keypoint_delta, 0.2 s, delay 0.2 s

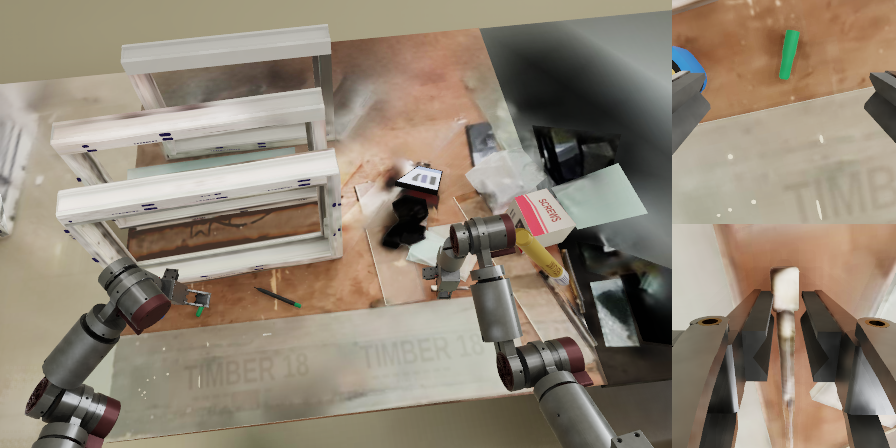R 233 1206 493, 6 99 13, 4 -13 99, 16. L -374 1109 424, 1 97 23, 99 1 -11, 81. Camera 1226, -2 87 49, 100 2 0

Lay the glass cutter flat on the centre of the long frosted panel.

R499492494500498516498502484 L500500500505500499496500501
